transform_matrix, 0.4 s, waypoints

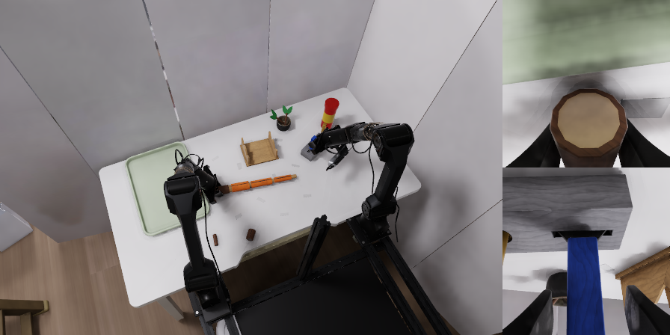R 374 -284 94, 55 28 -79, -44 90 1, 44. L 355 141 18, -8 -45 -89, 99 -17 -1, 34. Camera -333 279 1292, 49 -20 -85, -38 -92 -1
right matrix: -0.711 -0.439 0.550 0.374 -0.342 0.899 0.276 -0.284 -0.615 0.008 -0.789 0.094; gripper: 0.044
left matrix: 0.150 0.985 -0.084 0.355 0.876 -0.172 -0.450 0.141 -0.458 -0.006 -0.889 0.018; gripper: 0.034

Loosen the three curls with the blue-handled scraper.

right matrix: -0.707 -0.436 0.556 0.385 -0.338 0.900 0.276 -0.282 -0.621 0.007 -0.784 0.087; gripper: 0.043
left matrix: 0.161 0.982 -0.096 0.353 0.874 -0.187 -0.448 0.138 -0.458 -0.012 -0.889 0.019; gripper: 0.023
